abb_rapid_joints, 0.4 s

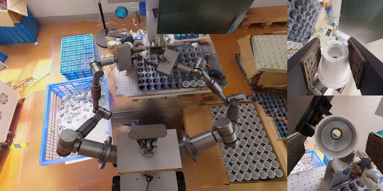R joints 145 -63 -96 -109 73 45 -9, 493 -49 324, 49 87 -1, 85 -47 24, 72. L joints 21 113 -99 -102 -37 84 -104, 526 -1 319, 39 -90 -21, 42 -3 91, 30. Camera -184 14 1114, 46 -1 -89, -6 -100 -2
T_ROB_R: MoveAbsJ [144.5,-62.5,-96.0,-108.7,72.5,45.1,-9.2], vmax, fine, tool0;
T_ROB_R: g_MoveTo 72.3;
T_ROB_L: MoveAbsJ [20.6,113.2,-99.1,-102.4,-37.3,83.6,-103.7], vmax, fine, tool0;
T_ROB_L: g_MoveTo 30.4;

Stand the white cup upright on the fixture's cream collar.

T_ROB_R: MoveAbsJ [144.4,-61.0,-93.2,-110.0,74.4,47.3,-8.6], vmax, fine, tool0;
T_ROB_R: g_MoveTo 74.2;
T_ROB_L: MoveAbsJ [18.2,111.0,-100.9,-101.1,-39.1,84.9,-104.1], vmax, fine, tool0;
T_ROB_L: g_MoveTo 21.7;
